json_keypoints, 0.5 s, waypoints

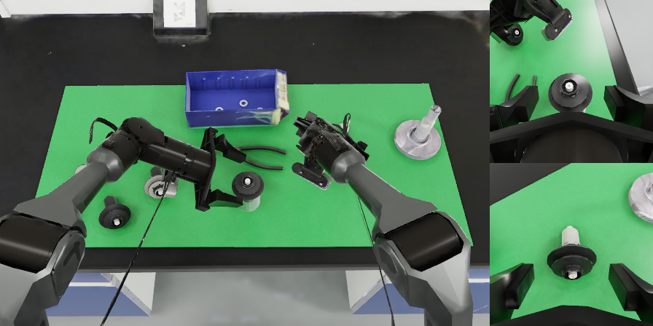R 506 -191 67, 53 -30 -79, -55 -83 -5, 81. L 382 20 116, -2 -79 -62, -100 6 -5, 82. Camera -2 -5 849, 50 1 -87, 0 -100 -1
{"right": {"points": [442.5, -154.4, 162.3, 534.3, -148.8, 70.1, 478.4, -232.9, 64.8]}, "left": {"points": [383.7, 114.2, 190.2, 330.9, 23.0, 113.4, 432.3, 16.8, 118.5]}}

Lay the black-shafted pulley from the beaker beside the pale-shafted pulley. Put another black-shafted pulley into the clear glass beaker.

{"right": {"points": [403.2, -142.0, 178.2, 477.8, -118.1, 73.9, 392.3, -169.0, 51.1]}, "left": {"points": [383.0, 133.5, 204.1, 341.1, 101.5, 84.9, 426.5, 52.3, 111.7]}}
